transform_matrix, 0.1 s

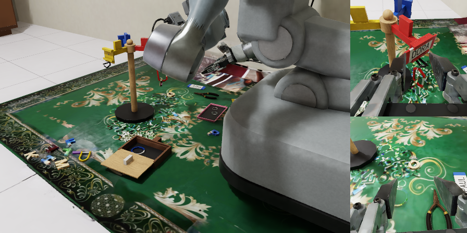R 367 -254 151, 81 26 -52, 28 -96 -3, 52. L 389 22 342, 85 -29 -43, -28 -95 9, 32. Camera -365 993 696, 51 -71 -48, -81 -58 -1
right matrix: 0.507 0.285 0.814 0.367 0.127 -0.958 0.256 -0.254 0.853 -0.027 -0.522 0.151; gripper: 0.052
left matrix: 0.435 -0.284 0.854 0.389 -0.043 -0.955 -0.295 0.022 0.899 0.092 -0.428 0.342; gripper: 0.032

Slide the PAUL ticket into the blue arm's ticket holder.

right matrix: 0.534 0.263 0.803 0.378 0.135 -0.965 0.226 -0.281 0.834 -0.012 -0.551 0.139
left matrix: 0.435 -0.229 0.871 0.403 -0.027 -0.970 -0.241 0.016 0.900 0.081 -0.428 0.360
